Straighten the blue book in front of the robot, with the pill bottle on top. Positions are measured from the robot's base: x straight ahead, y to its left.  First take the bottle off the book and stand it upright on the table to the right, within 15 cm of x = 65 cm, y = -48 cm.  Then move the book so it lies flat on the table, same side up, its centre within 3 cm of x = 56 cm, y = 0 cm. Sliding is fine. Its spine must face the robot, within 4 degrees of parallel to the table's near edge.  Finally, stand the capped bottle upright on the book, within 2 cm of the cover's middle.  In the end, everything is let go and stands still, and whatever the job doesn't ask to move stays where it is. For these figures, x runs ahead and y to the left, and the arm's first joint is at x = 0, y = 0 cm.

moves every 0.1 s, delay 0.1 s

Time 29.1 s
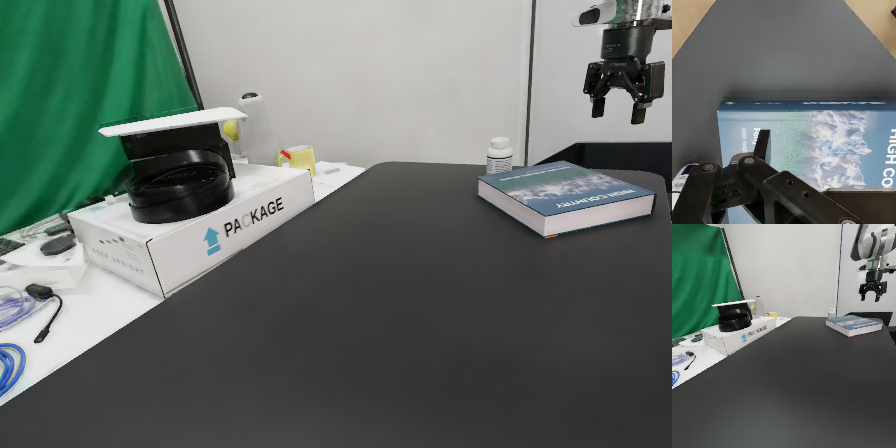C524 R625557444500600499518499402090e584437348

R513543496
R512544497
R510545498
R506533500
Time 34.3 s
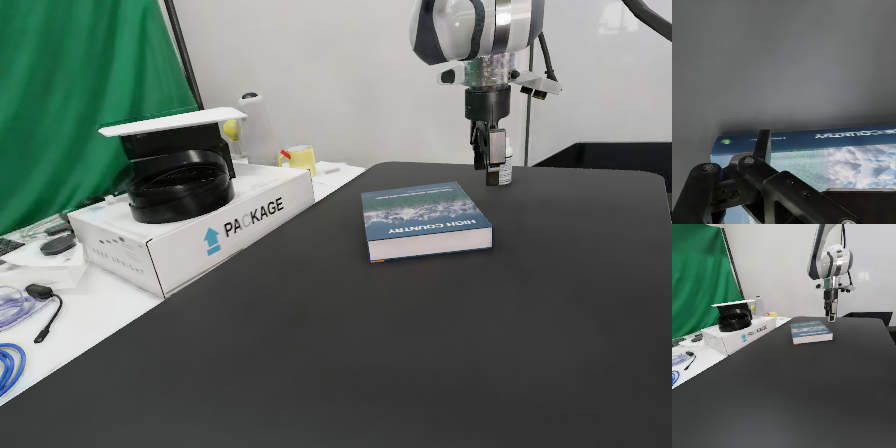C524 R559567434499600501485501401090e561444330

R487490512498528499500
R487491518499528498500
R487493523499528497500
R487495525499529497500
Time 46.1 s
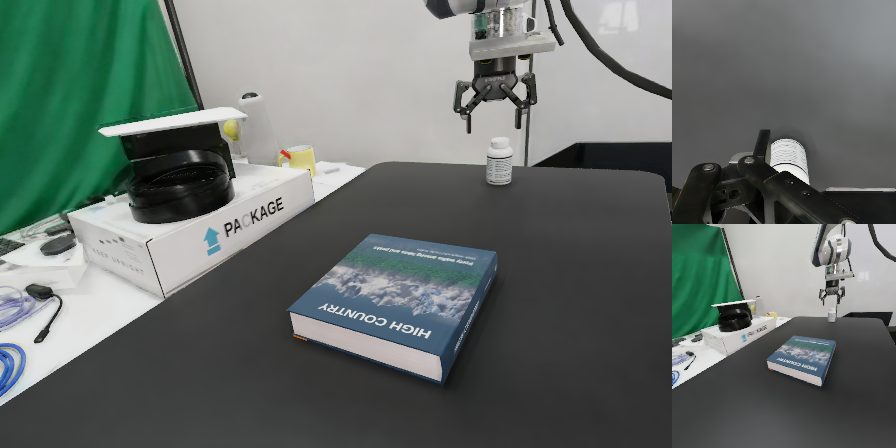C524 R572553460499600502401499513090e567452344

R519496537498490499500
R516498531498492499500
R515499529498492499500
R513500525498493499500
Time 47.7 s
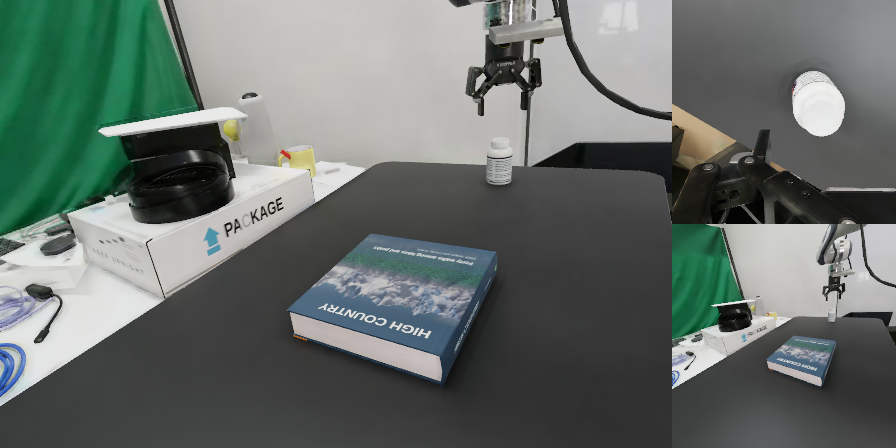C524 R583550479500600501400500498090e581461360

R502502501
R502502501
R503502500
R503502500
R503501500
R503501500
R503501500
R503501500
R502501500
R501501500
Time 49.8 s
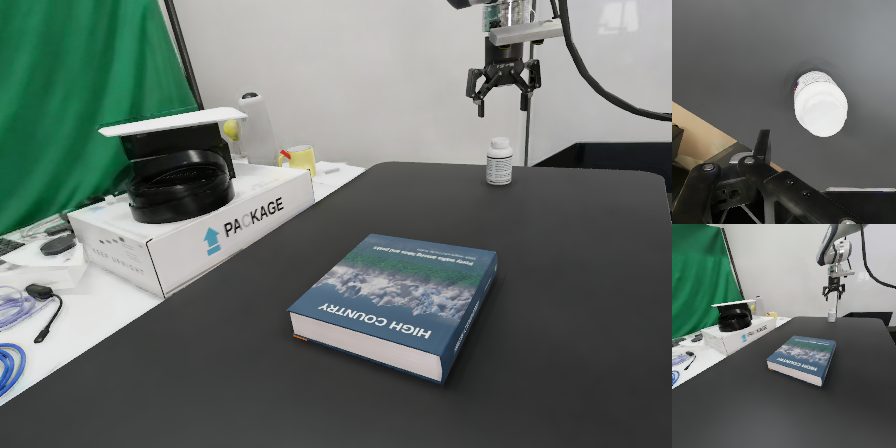C524 R583551479500600500400500496090e582462361

R494529504
R497538507
R499546510
R499543511503501498500
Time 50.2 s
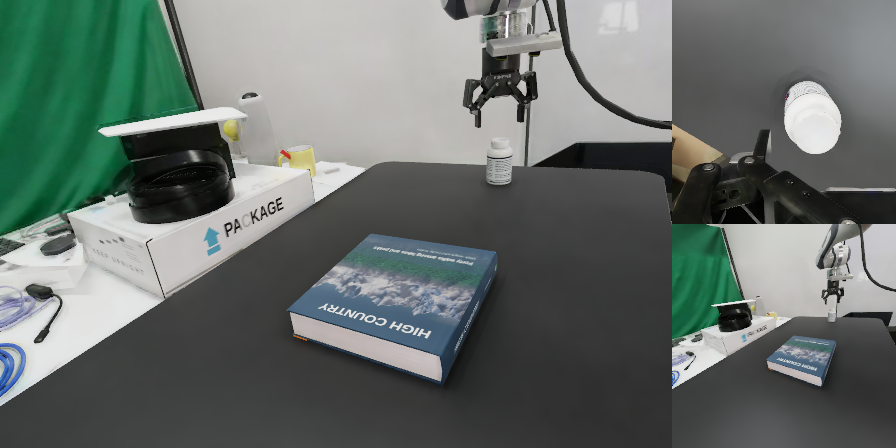C524 R581558478499600497400499496090e583466362

R500545511503501498500
R500546511503501499500
R500540511504501500500
R500535511504500500500
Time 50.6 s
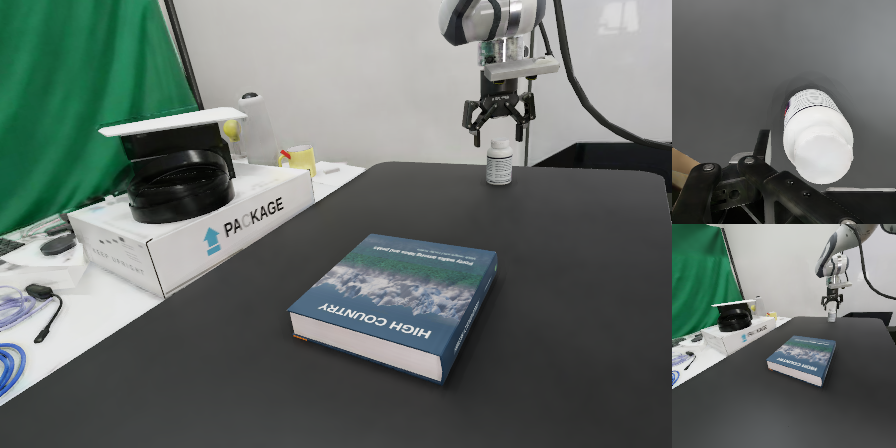C524 R581570478500600497400499496090e583471364

R501524510504500500460
R500516510503500499460
R500510509503500500460
R500508509503501500460
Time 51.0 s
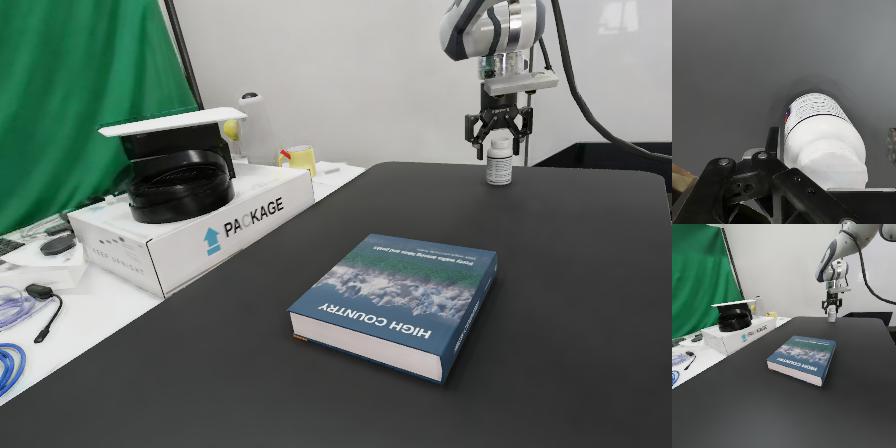C524 R581573479500600498400500496068e584474365

R500509507503501500460
R500509506503501500460
R500509506503501500460
R500510506503501500460
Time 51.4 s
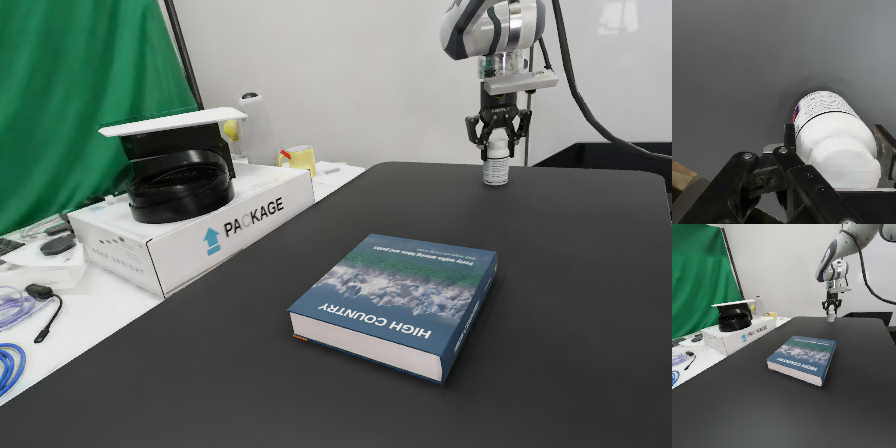C524 R581573479500600498400499496057e584474365

R500510506503501500460
R500510506
R500510506
R500510506
R501510505
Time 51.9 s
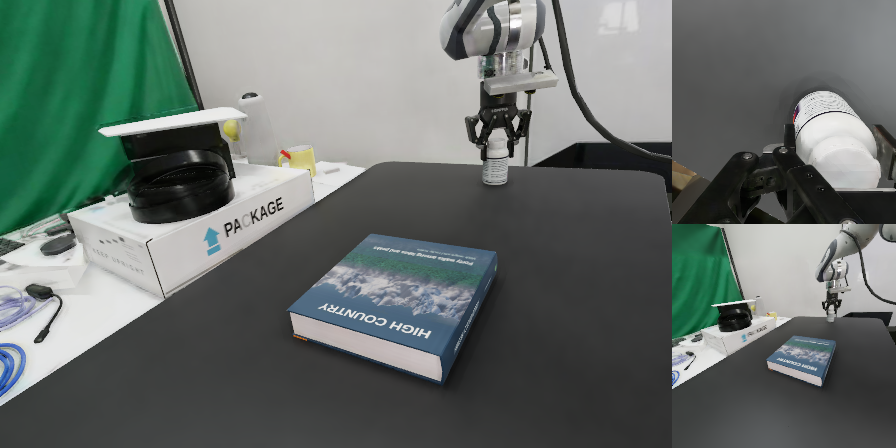C524 R581573480499600499400499497057e584474365

R502494503
R502478502
R494462489
R485447475
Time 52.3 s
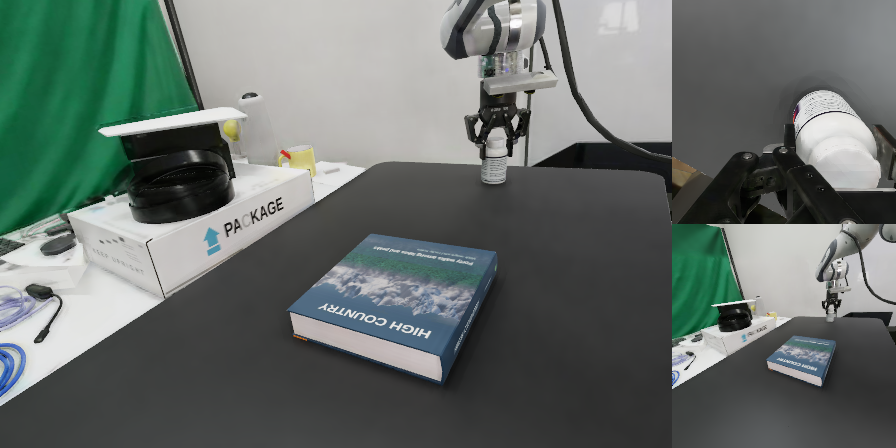C524 R581571481499600501400499497057e582472363

R476453460
R473464448
R475478441
R486487451
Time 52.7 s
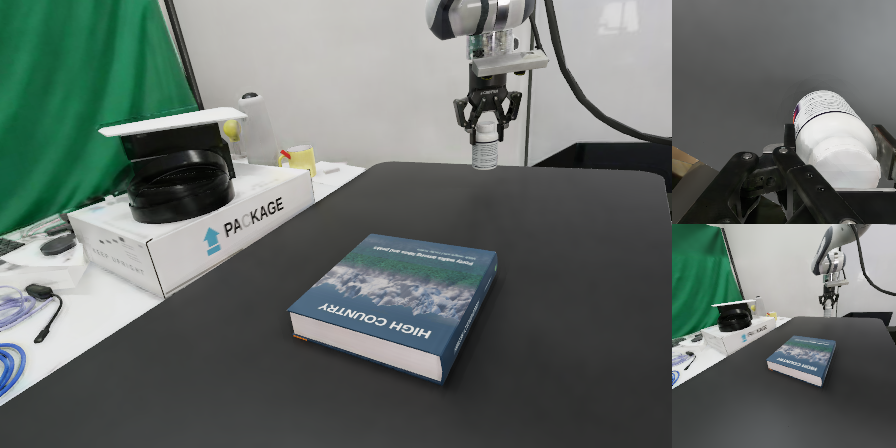C524 R571561474500600502400500496057e575465357

R489491452
R489490452
R486489449
R488487457
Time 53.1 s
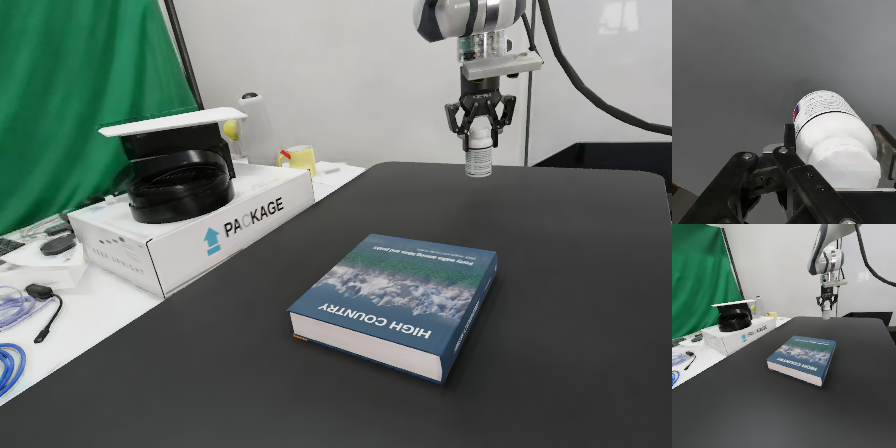C524 R565562463501600501400501496057e568459348

R486486455
R485486454
R483486450
R487487457
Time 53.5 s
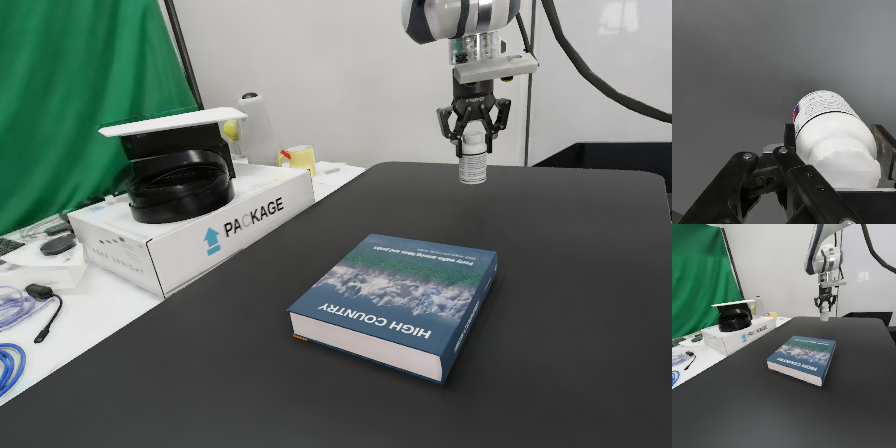C524 R559562453501600501400501496057e563454340

R486487456
R485487454
R483487451
R487487459
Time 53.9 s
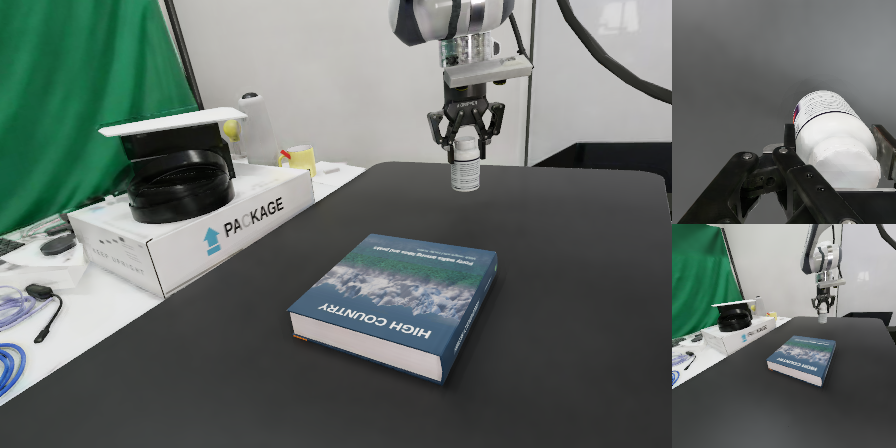C524 R552562443501600501400502496057e559450332

R486487457
R486487455
R484487452
R488487459
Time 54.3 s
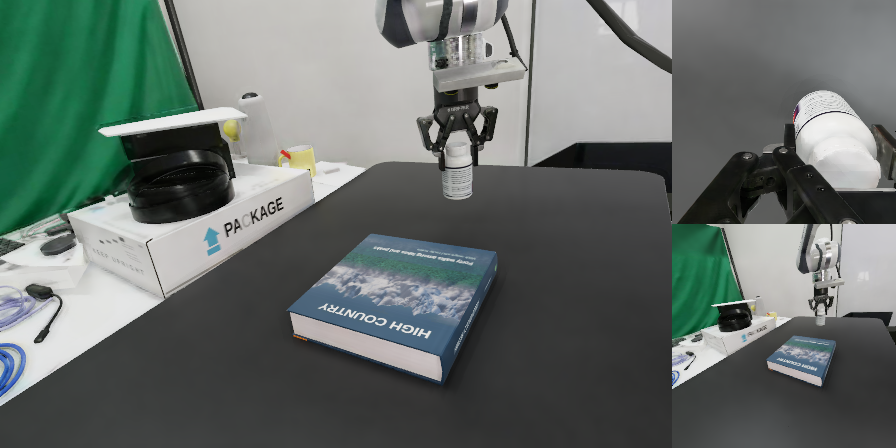C524 R545561433502600501400502496057e556446324

R486487457
R486487456
R484487452
R488488460
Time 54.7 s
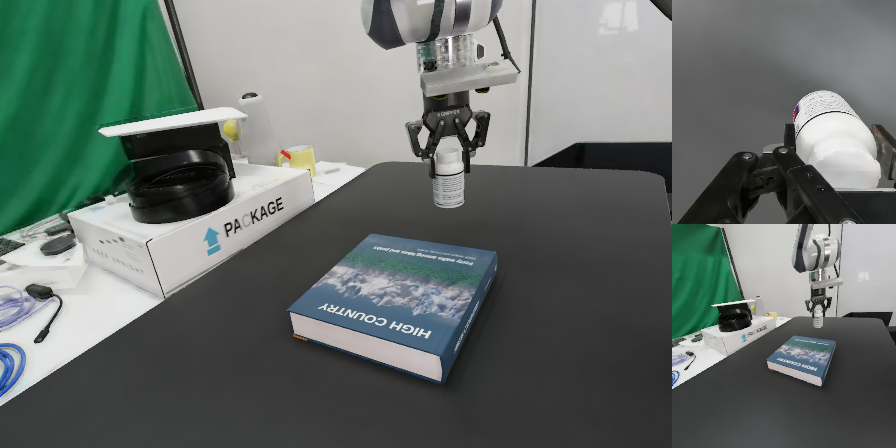C524 R539561423502600501400502496057e555443316

R487488458
R487488457
R484488453
R489488461
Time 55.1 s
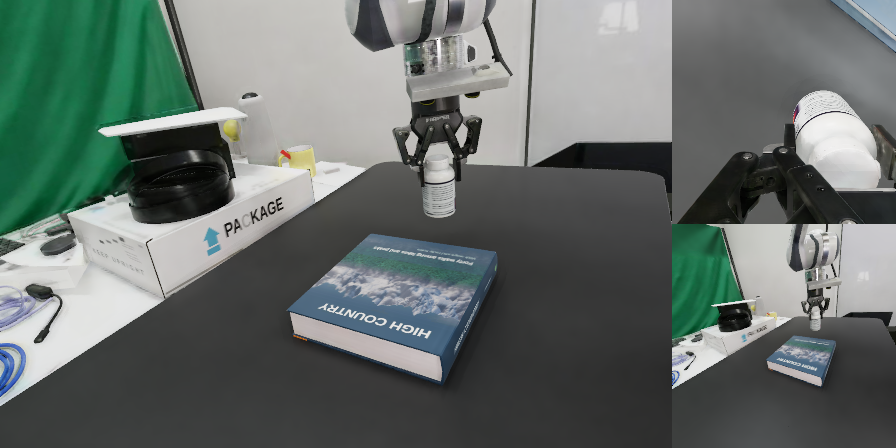C524 R532560413502600501400502496057e554441308

R488488459
R488488458
R485488454
R489488461
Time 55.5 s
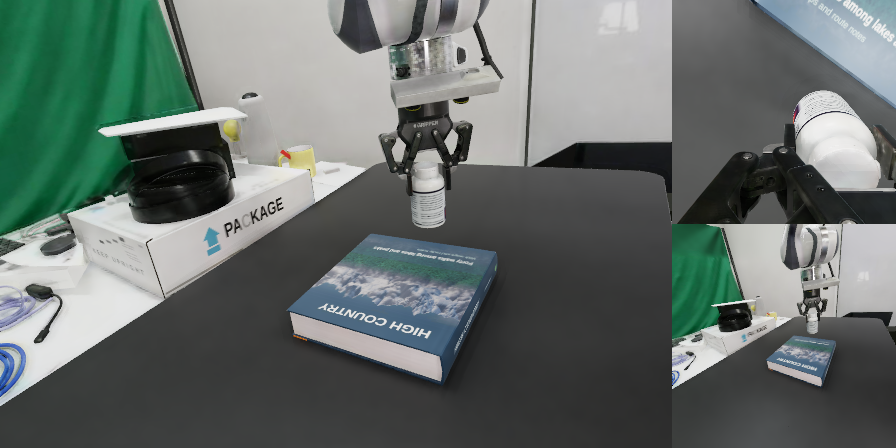C524 R525560403502600502400502496057e554439301

R488489459
R488489458
R486489455
R491489462
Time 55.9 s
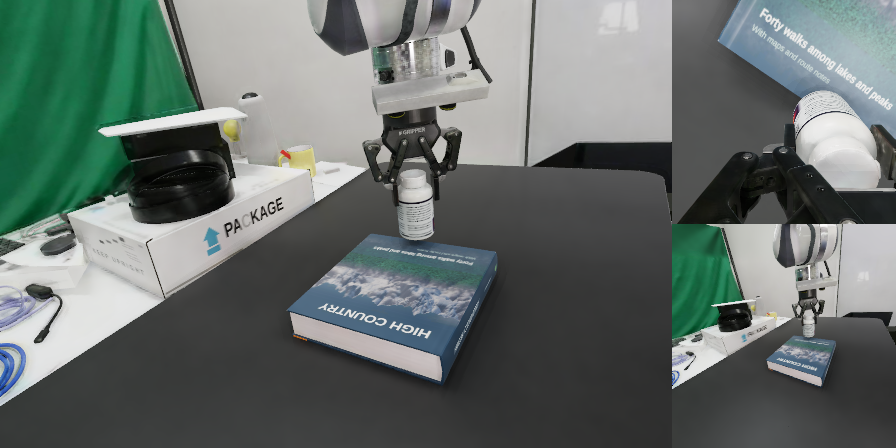C524 R518560393501600502400501496057e555437294

R490489461
R490489461
R489489461
R491489463
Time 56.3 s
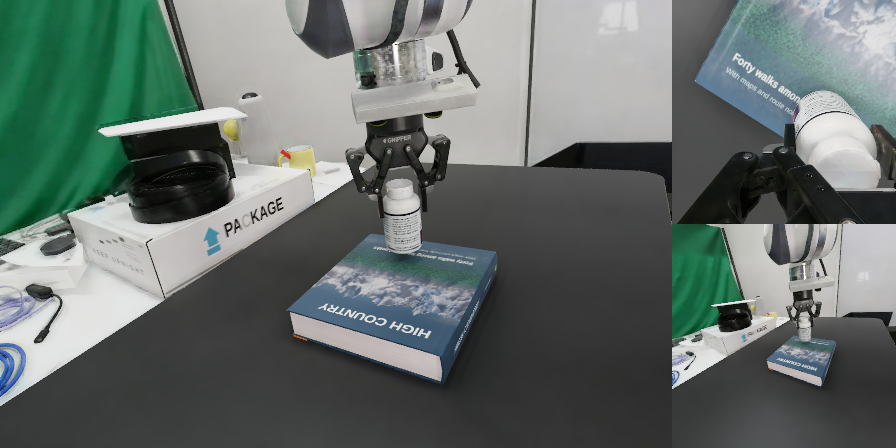C524 R512559383501600502400501496057e556436288

R494489467
R498489473
R500489477
R502490481
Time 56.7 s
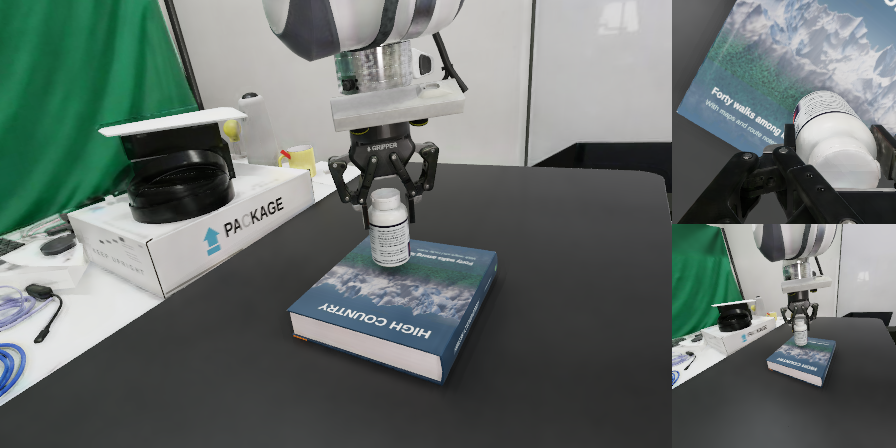C524 R507559376501600502400501496057e557435283

R504490483
R505490485
R505490485
R504489485
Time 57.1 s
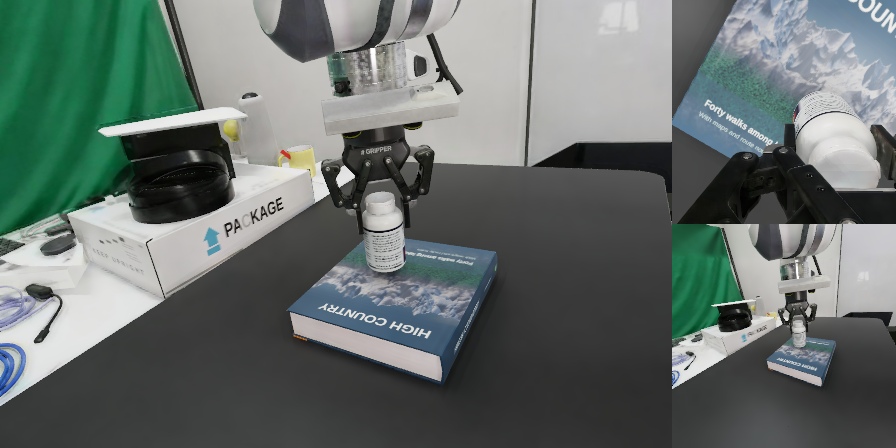C524 R505559373501600502400501496057e557435282

R504489485
R506490487
R508490489
R509490492
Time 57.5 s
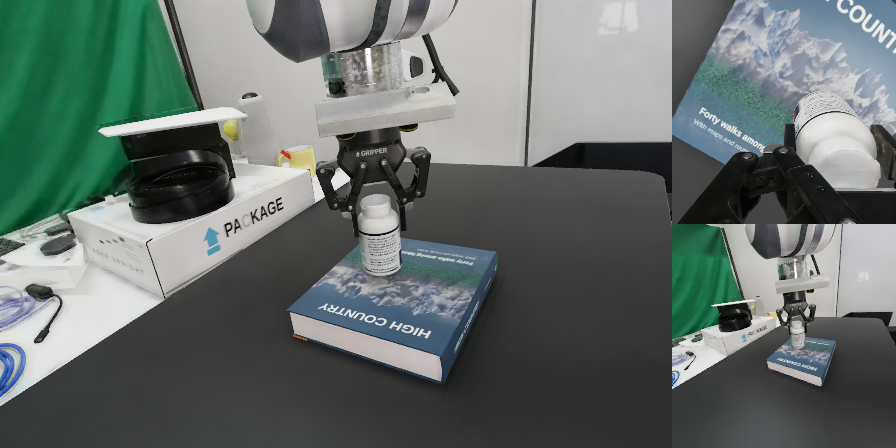C524 R503559371501600502400501496057e557435281

R510490493
R510490493
R510490493
R509490493
R509490492
R508491493
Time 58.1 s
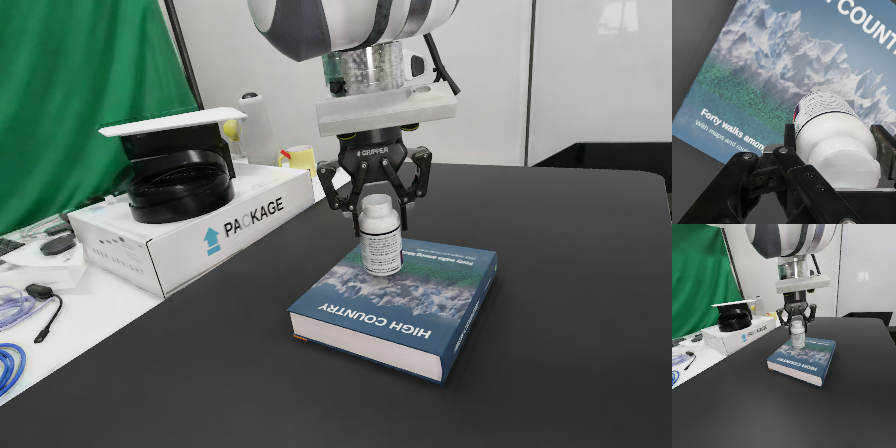C524 R504558371500600502400500497057e558435280

R507492493
R506492494
R506493495
R506493495
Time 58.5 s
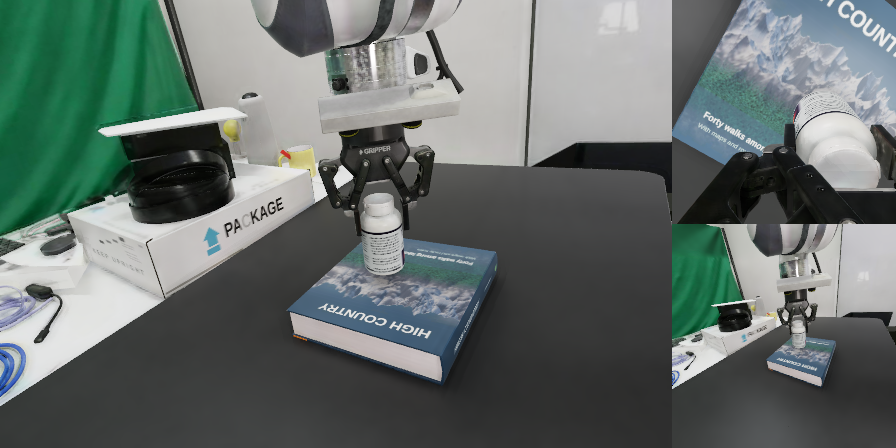C524 R505558370500600501400500497057e558434280

R506493495
R506493495
R506493495
R505493495
R504493496
R503494496
R502496498
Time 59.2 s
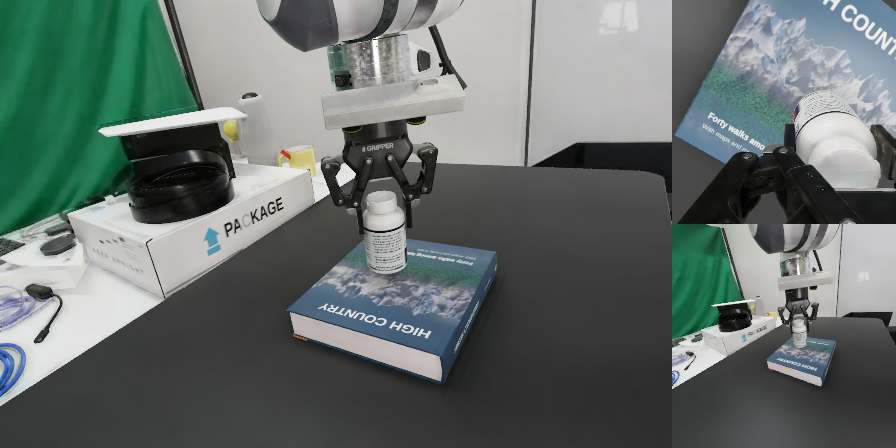C524 R505557370500600501400500497057e559432280

R502498499
R502498499
R502498499
R501498499
R501498499
R501498499
R501498500
R501498500
R501498500
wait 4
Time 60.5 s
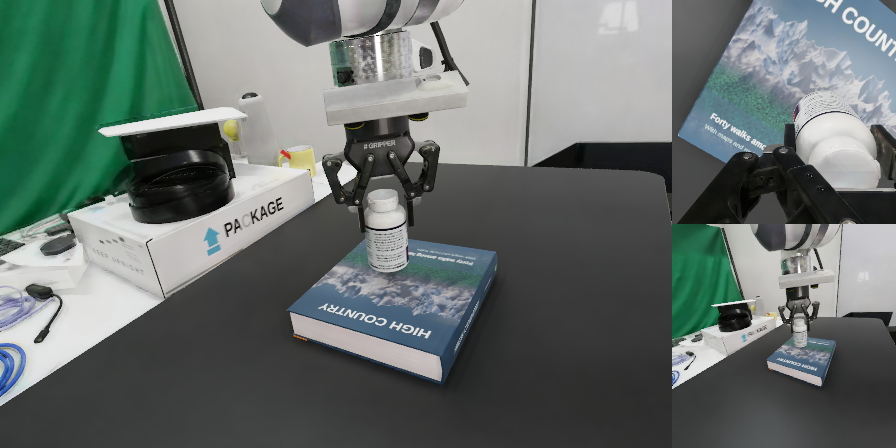C524 R506556369500600501400500497057e560432281

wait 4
R499507500
R498514501
R497519501
R496523502
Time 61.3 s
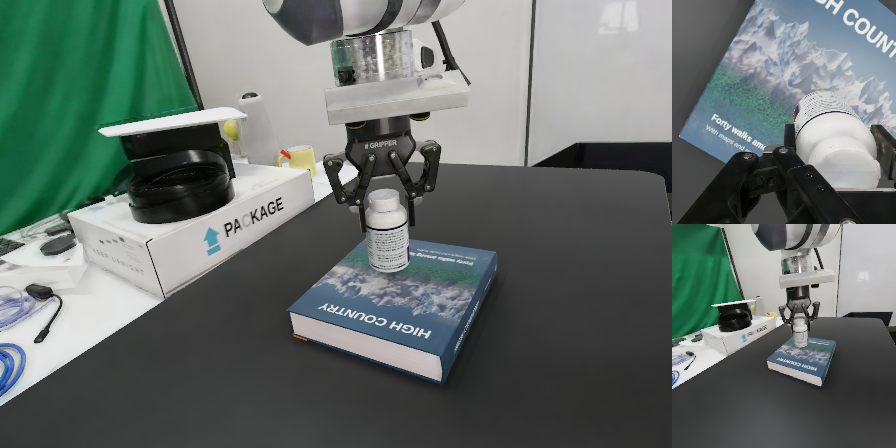C524 R506557369500600501400500497057e560432281

R496524504
R496524506
R496522507
R495521507
